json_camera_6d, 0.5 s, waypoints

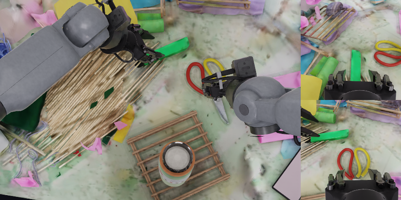R 171 -46 1088, -13 -16 98, 96 -26 9, 61. L 17 -142 1123, 56 1 83, 45 84 -31, 59. Camera 1081, 0 -34 -94
{"right": {"position": [0.171, -0.046, 1.088], "rotation": [-0.238, -0.953, -0.189, 0.962, -0.258, 0.088], "gripper": 0.061}, "left": {"position": [0.017, -0.142, 1.123], "rotation": [0.699, -0.542, -0.467, 0.447, 0.840, -0.307], "gripper": 0.059}}

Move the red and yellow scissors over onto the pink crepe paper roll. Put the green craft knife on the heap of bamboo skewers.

{"right": {"position": [0.161, -0.056, 1.154], "rotation": [-0.237, -0.953, -0.189, 0.962, -0.258, 0.091], "gripper": 0.061}, "left": {"position": [0.053, -0.144, 1.184], "rotation": [0.695, -0.555, -0.457, 0.468, 0.832, -0.297], "gripper": 0.058}}
